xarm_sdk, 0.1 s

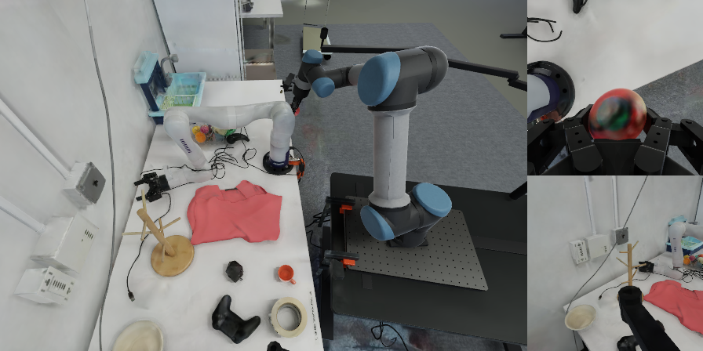R 358 -599 196, 17 -8 -98, -39 -92 1, 50. Camera 538 414 1010, -2 -61 -80, -100 3 0
arm.set_servo_cartesian([358.0, -599.1, 196.0, 179.6, -10.7, -23.0])
arm.set_gripper_position(497)

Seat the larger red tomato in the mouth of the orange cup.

arm.set_servo_cartesian([299.1, -524.0, 226.7, 179.4, -11.7, -37.4])
arm.set_gripper_position(106)
